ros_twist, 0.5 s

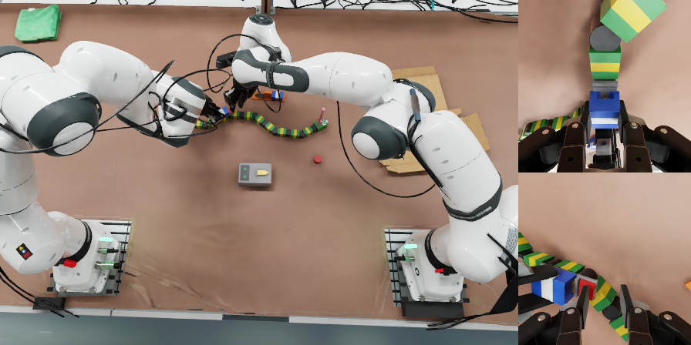R 503 88 38, -22 26 -94, 59 -73 -34, 36. L 469 144 48, 25 -45 -86, 87 50 -1, 29. Camera -142 -15 1094, 35 1 -94, 2 -100 -1

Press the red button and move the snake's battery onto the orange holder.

right_twist: {linear: {x: 0.000, y: 0.000, z: -0.009}, angular: {x: 0.00, y: 0.00, z: 0.00}}
right_gripper: {position: 0.036}
left_twist: {linear: {x: -0.015, y: 0.031, z: -0.002}, angular: {x: 0.00, y: 0.00, z: 0.00}}
left_gripper: {position: 0.000}
